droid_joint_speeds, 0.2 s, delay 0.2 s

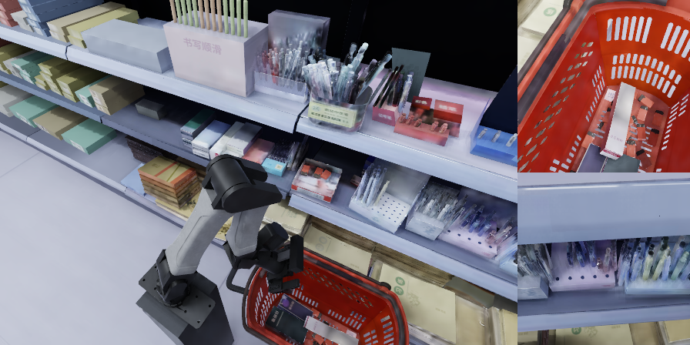R joints 0 72 72 -40 1 0, 341 -313 811, 76 -3 -65, -2 -100 2, 73. L joints -32 126 21 57 23 24, 230 105 453, 32 -65 -68, -90 -43 -2, 74. Camera -102 -9 1287, 57 37 -73, 53 -85 -1

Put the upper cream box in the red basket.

[0.00, 0.00, 0.00, 0.00, 0.00, 0.00, 0.01, 0.83, -0.98, -0.31, -0.52, 0.21, 0.06, 0.00]
